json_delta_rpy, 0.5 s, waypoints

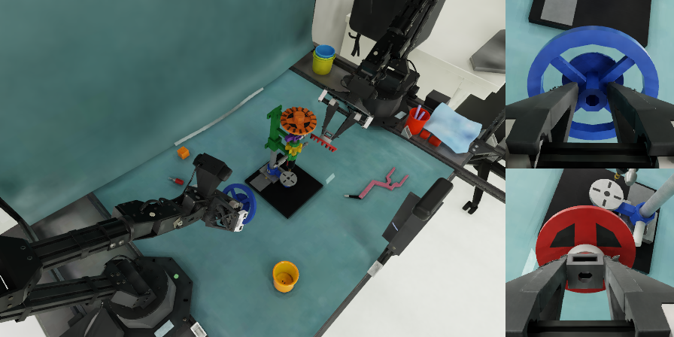R -20 -143 138, -5 77 -64, 93 26 25, 25. L 3 189 119, 1 -74 -67, -97 -15 16, 22. Camera -332 450 824, 43 -42 -80, -69 -72 0

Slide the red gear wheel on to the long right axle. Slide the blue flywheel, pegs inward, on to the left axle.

{"right": {"position": {"x": 5.7, "y": 19.1, "z": 18.2}, "rotation": {"roll": 18.6, "pitch": 7.5, "yaw": -3.9}, "grip": 0.15}, "left": {"position": {"x": -4.9, "y": -18.4, "z": 20.6}, "rotation": {"roll": -20.5, "pitch": -1.2, "yaw": -0.5}, "grip": 0.10}}
